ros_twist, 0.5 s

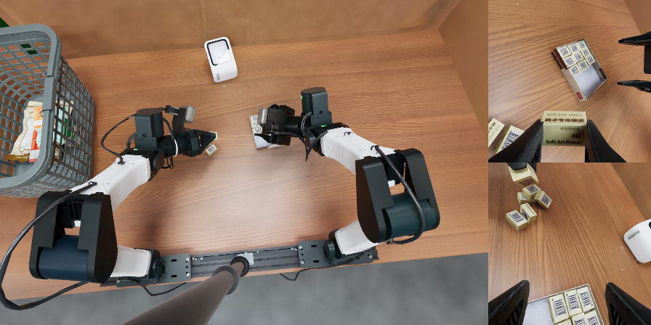R 368 -80 114, 39 77 -50, 91 -23 35, 57. L 344 72 113, 37 -77 -52, -44 -63 63, 31. Camera 20 -10 824, 32 -2 -95, -9 -100 -1

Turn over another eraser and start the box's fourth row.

right_twist: {linear: {x: -0.038, y: 0.057, z: 0.010}, angular: {x: 0.53, y: -0.27, z: 0.35}}
right_gripper: {position: 0.058}
left_twist: {linear: {x: 0.001, y: -0.064, z: 0.040}, angular: {x: -0.66, y: -0.05, z: -0.23}}
left_gripper: {position: 0.024}
